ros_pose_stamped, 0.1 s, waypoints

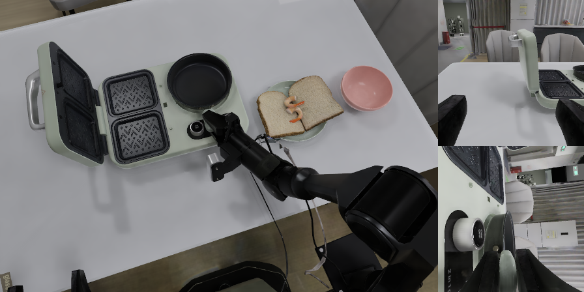R 439 -67 106, 87 46 -20, 23 -2 97, 12. L 184 284 193, 100 -5 -4, -5 -100 -2, 83. Camera 139 1 760, 33 -10 -94, -28 -96 0
right_pose: {position: {x: 0.4387, y: -0.0673, z: 0.1057}, orientation: {x: 0.442, y: 0.635, z: 0.563, w: 0.292}}
right_gripper: {position: 0.0123}
left_pose: {position: {x: 0.1839, y: 0.2842, z: 0.1928}, orientation: {x: 0.721, y: -0.025, z: 0.692, w: 0.008}}
left_gripper: {position: 0.0832}

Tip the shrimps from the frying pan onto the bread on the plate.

right_pose: {position: {x: 0.4357, y: -0.0691, z: 0.0985}, orientation: {x: 0.445, y: 0.636, z: 0.558, w: 0.293}}
right_gripper: {position: 0.0000}
left_pose: {position: {x: 0.1840, y: 0.2841, z: 0.1929}, orientation: {x: 0.721, y: -0.025, z: 0.692, w: 0.008}}
